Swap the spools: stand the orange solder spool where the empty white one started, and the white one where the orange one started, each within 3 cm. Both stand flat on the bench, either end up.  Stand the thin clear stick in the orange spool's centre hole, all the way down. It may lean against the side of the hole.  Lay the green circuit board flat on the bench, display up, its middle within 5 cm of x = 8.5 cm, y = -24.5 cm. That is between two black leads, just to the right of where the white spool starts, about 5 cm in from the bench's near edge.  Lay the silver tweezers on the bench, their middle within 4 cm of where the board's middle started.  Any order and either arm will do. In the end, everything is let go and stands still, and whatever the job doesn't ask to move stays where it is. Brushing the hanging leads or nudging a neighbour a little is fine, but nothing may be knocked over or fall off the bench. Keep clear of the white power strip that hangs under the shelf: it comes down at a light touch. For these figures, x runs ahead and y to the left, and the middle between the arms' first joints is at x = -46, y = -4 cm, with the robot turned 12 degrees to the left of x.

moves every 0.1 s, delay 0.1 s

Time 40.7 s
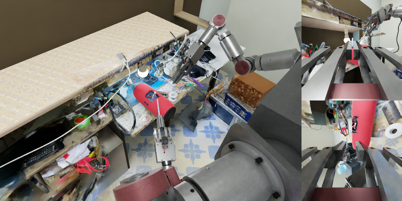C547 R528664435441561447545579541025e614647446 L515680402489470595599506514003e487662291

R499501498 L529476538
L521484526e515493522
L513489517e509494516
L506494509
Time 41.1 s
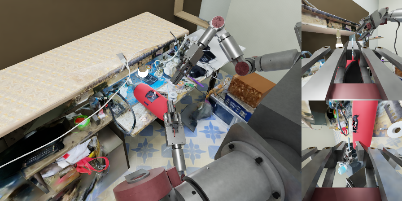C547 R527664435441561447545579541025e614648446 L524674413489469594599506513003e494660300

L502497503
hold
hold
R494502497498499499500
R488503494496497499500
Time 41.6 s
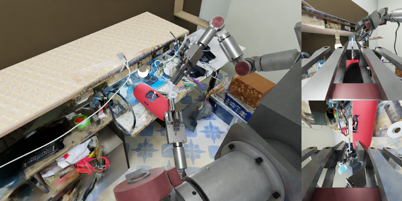C547 R527665434442560445546580539025e614647445 L524673414489468594599506513003e495659301

R486505491497498500500
R488508490
R490509490
R492509491
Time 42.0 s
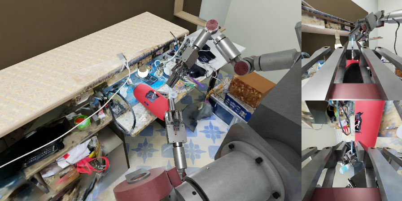C547 R521667431443559443545581538025e612647444 L524673414489468594599506513003e495659301

R496505494500500500476
R499502498500499499476
R500501500500499500488
hold
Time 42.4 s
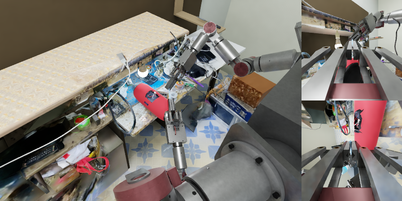C547 R520669429443559443546580538005e612647443 L524673414489468594599506514002e495659301

hold
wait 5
L500500500500501500520
L500500500500500500520
L500499500500500500515
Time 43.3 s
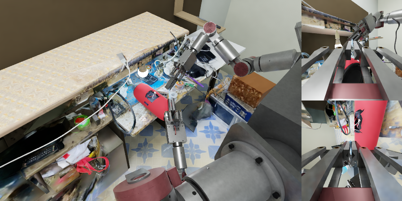C547 R520669429443559443545581538005e612647443 L524673414490468594599506513018e495659301

hold
hold
hold
hold
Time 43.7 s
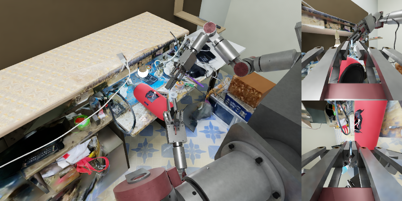C547 R520669429443559443545581538005e612647443 L524673414490468594599506513020e495660300

L502504490
L502507479
R504501508506500500497 L502509476
R508502518513501500497 L502509477
R516503536524501501497 L501506486
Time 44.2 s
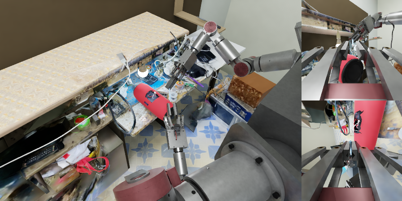C547 R522669434442566451544575549005e614648445 L525676405489468594599506513020e494661297

R522504549532501502497 L500503495
R526503558537501502497
R528502562539501502497
R529507561540501502497
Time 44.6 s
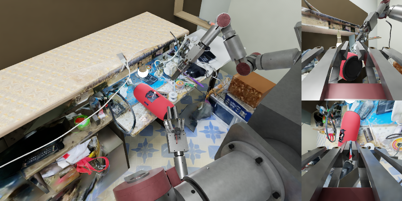C547 R531670455440578486542547578005e621651449 L525676405489468594599506513020e494662296

R529514558540502502497
R526520546534502502497
R523523535527501501497
R515522519515500500497e538513499
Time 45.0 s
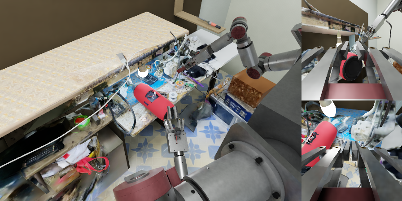C547 R541676475436573526542505591005e636658451 L525676405489468594599506513020e494662296

R508519508506500499497e523506499
R503509504
R501503501
hold
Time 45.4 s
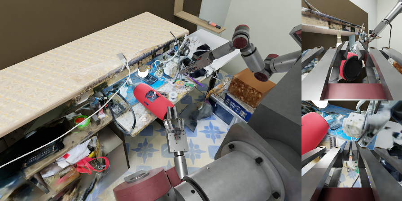C547 R542680477437572529542499591005e645660450 L525676405489468594599506513020e494662296

hold
R498504501
R497509502500501501497
R498512501
R500514499
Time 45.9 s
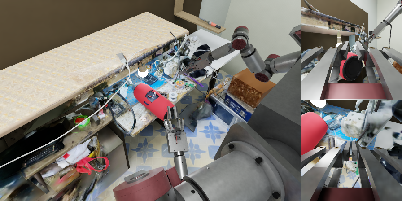C547 R542683478436571530542499591005e647661449 L525676405489468594599506513020e494662296

R502513500497503502497
R503513502495506504497
R504514503493509504497
R504514503492510505497
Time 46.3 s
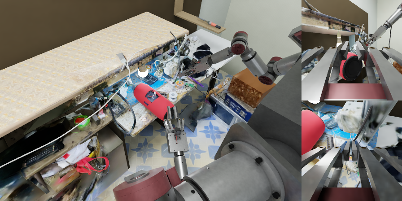C547 R543688478436570531549506587005e651663445 L525676405489468594599506513020e494662296

R504512503492509505497
R504512503493508505497
R502507501496505503523
R502504499498501500523
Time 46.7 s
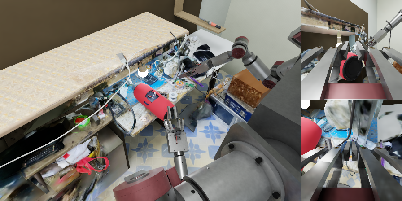C547 R544692479435569532557517580009e654665441 L525676405489468594599506513020e494662296

R500501500499500500517
R500499501
hold
hold
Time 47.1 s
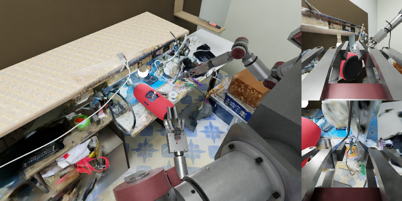C547 R544693480435569531557518580026e654666441 L525676405489468594599506513020e494662296

hold
hold
hold
hold
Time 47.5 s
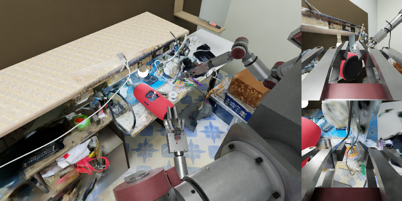C547 R544693480435569531557518580026e654665441 L525676405489468594599506513020e494662296

hold
hold
R505491497
R510481494
R515473490
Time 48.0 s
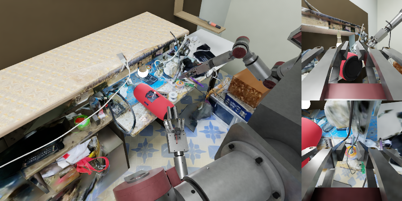C547 R546689478435569531557518580026e653665442 L525676405489468594599506513020e494662296

R518469486501499500500
R503482471500491487519
R486496458498483475519
R466503456498479471530
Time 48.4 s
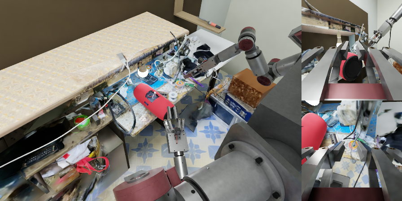C547 R549684467446581522550509586043e639659446 L525676405489468594599506513020e494662296

R459514457497479470520
R463521465498486482512
R469525474500494494500
R483526486
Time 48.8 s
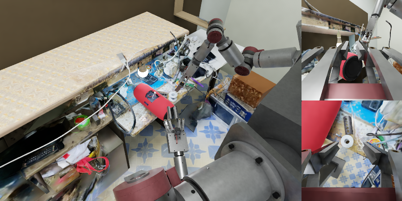C547 R535693453468594512533500594062e614649446 L525676405489468594599506513020e494662296

R491519494
R497510499
R500503500
hold
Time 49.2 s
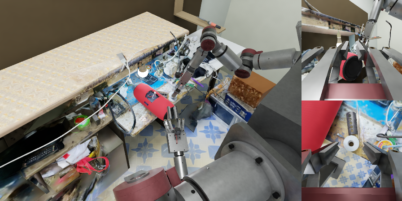C547 R533698451468594511533500594062e613650443 L525676405489468594599506513020e494662296

hold
R499507501
R497513502
R497515502
R496514501
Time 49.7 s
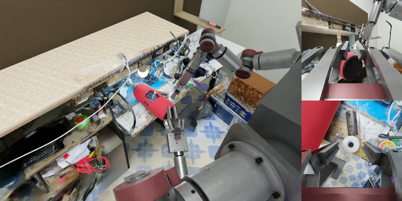C547 R532702452468594512533499594062e614651443 L525676405489468594599506513020e494662296

R497513501
R497512501
R498507501500500500474
R499502500500500500474
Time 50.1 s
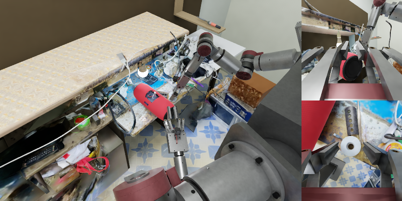C547 R530706453468594512533500594051e615651442 L525676405489468594599506513020e494662296

R500500500500499500483
R500500500500499500489
R500500500500500500489
R500500500500500500489
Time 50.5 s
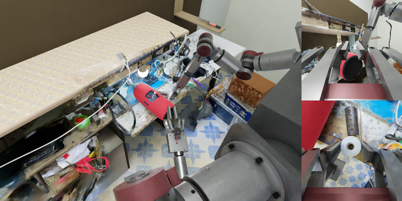C547 R530706453468594512532499595049e615651442 L525676405489468594599506513020e491661296

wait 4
R502489499 L497494503495501503515
R503478497500499501490 L494489505490501507515
R496460486499495508490 L485482509485502510540
R490449475499491513490 L484479512481503512533
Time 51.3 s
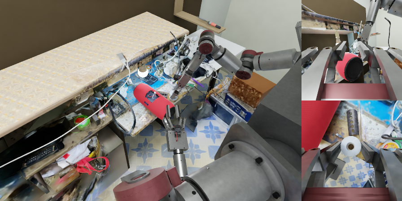C547 R530697449463593510529501596049e614651443 L525673406494481598598518509044e481658296

R483447466499488516490 L483480519482503512521
R477449460499488517490 L486485524482503511505
R476460461499489515490 L492491521489502506500
R476469463499490513490 L497495517497501500500
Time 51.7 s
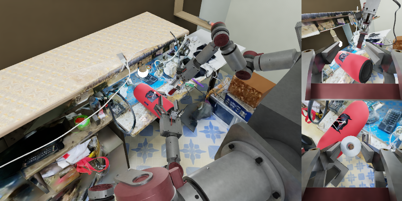C547 R520676433441581500510508599048e614651441 L519666415499504600594534500064e465650297

R483480473499494508490 L499500509
R489488482499496505490 L500499503
R495495491500498503490
R499498497
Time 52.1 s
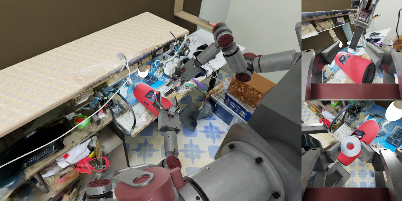C547 R516671427436576496505509599048e613652439 L519667416499505600594534499064e464648298

hold
hold
hold
L501503509
L502505518
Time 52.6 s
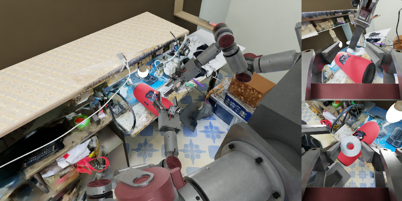C547 R517671427435576496504509599048e613652439 L519667417499505600594534499064e465648300

L502503523
L501501524
L501500522
L501499520
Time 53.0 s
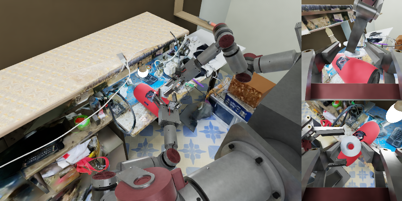C547 R517671427435576496504509599048e613652439 L519669427499505600594534499064e468647304

L501499511500499500469
L501499504500499500469
L501500500500500500479
L500500500500500500490
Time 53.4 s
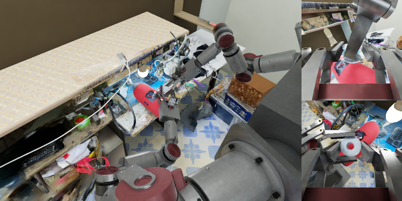C547 R517671427436576496505509599048e613652439 L519668430499505600594534500045e469646307

L500500500500500500490
L500500500500500500490
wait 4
R500500500500500500515
R500500500500500500515
R500500500500500500512
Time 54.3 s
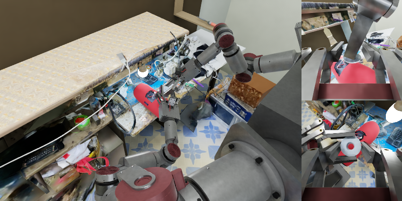C547 R517671427436576496505509599061e613652439 L519668430499505600594534500045e469646307

hold
hold
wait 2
R506493501
R513485501
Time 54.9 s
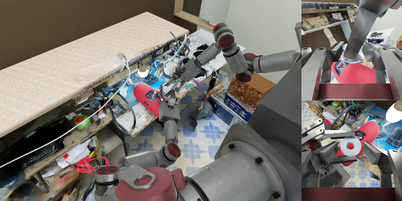C547 R517670426436576496504509600062e613650440 L519668430499505600594534500045e469646307

R523481513500501495500
R530479526500503491500
R524497543501505486485 L494501491501497498490
R517519553501506481485 L487502482501494497490
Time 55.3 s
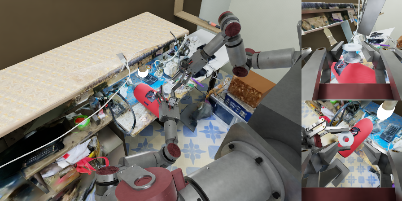C547 R527665436445584498509508599057e609645445 L518668429497504600594533502045e470648305

R510537550501506482476 L477509466503489493490
R505546544501505485486 L468514455504485491490
R503554535501504485479 L468528452505481489490
R502556530500505485486 L469537454506478487490
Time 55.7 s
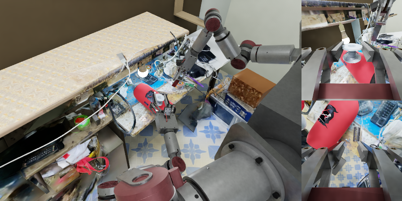C547 R531687456471596502518503598025e607640450 L503675411471498596594517529045e479656297

R500547521500504488492 L479550468505479488490
R498537514501502491500e489495490 L485559481505480488490
R496525507501501495500e492499489 L486550498503486492490
R497517501 L483539509502492496490
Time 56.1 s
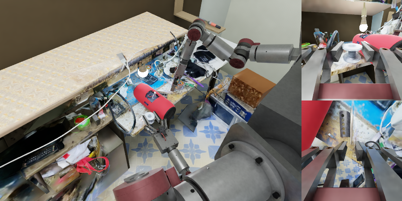C547 R531701461482598504522500598021e605638449 L497695404450499587587502550045e495662294

R498508500 L484522515501496498490
R500503500 L489510516
L495507512
L496506508
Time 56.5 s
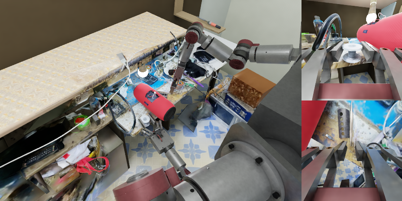C547 R530702461482598504522500598021e604639447 L490702410446499584584500554045e505662298

L500503504
Re499501494
Re499501494
hold
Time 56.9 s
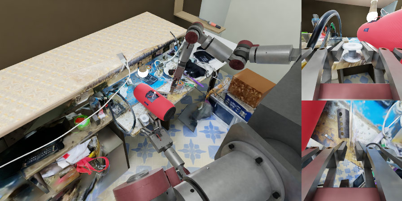C547 R530703461482598504522500598021e604639446 L489703411446499584584499554043e507661298

hold
hold
hold
R499507499500501500493 L500500500500500500515
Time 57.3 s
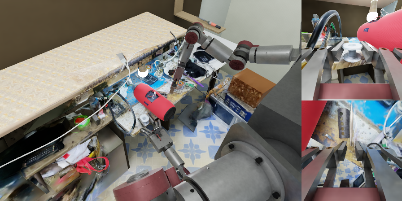C547 R530702461482598504522500598021e604639446 L489703411446499584584499554043e507661298

R497515498500502500493 L500500500500500500515
R497518499500501500495 L500500500500500500511
R497517500
R498510500500501500486 L504500493
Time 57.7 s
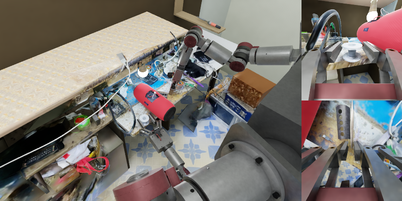C547 R529709461481598504523500597014e604640445 L490703411446499584584499554056e507661298

R500503500500501500486 L509500486
R500500500500500500495 L514501477
R500500500500500500495 L516502471
R500500500500500500495e498501493 L513502475
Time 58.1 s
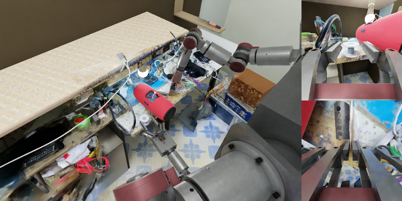C547 R529710461482598504523500597007e604641444 L495702403447498584584499553056e506663295

Re498501492 L510502482e498502495
L505501491e498500500
L501500498
hold
